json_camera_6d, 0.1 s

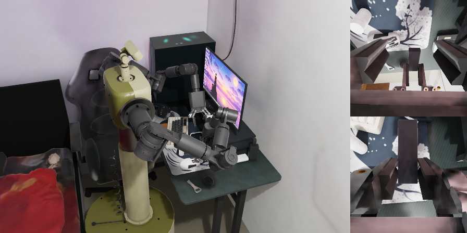R 187 144 1866, -9 49 87, 98 -12 17, 24. L 153 47 1936, 13 98 13, 98 -15 15, 57. Camera 1320, 0 -83 -56
{"right": {"position": [0.187, 0.144, 1.866], "rotation": [-0.186, -0.862, 0.472, 0.979, -0.119, 0.168], "gripper": 0.024}, "left": {"position": [0.153, 0.047, 1.936], "rotation": [-0.165, -0.105, 0.981, 0.978, -0.145, 0.149], "gripper": 0.057}}

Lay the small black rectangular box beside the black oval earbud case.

{"right": {"position": [0.204, 0.183, 1.832], "rotation": [-0.207, -0.859, 0.469, 0.973, -0.128, 0.194], "gripper": 0.000}, "left": {"position": [0.131, 0.012, 1.971], "rotation": [-0.176, -0.206, 0.963, 0.979, -0.135, 0.150], "gripper": 0.078}}
